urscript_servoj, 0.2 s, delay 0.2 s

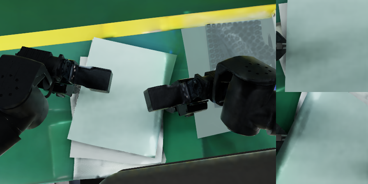R joints -26 -40 75 -116 6 54 43, 263 -63 26, -4 35 -94, 99 10 -1, 0. L joints -20 43 -57 -104 -38 30 -74, 342 176 36, -4 -12 -99, -95 33 0, 0. Camera 160 35 896, 17 -2 -99, -12 -99 0
servoj([-0.4554, -0.7022, 1.3118, -2.0183, 0.1002, 0.9339, 0.7474]) # right
rq_move(255) # right
servoj([-0.3417, 0.7428, -0.9923, -1.8171, -0.6546, 0.5179, -1.2992]) # left
rq_move(255) # left

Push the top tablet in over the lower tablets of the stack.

servoj([-0.4710, -0.6872, 1.3265, -2.0742, 0.1157, 1.0109, 0.7629]) # right
servoj([-0.2983, 0.7682, -0.9869, -1.9193, -0.6693, 0.6020, -1.3129]) # left
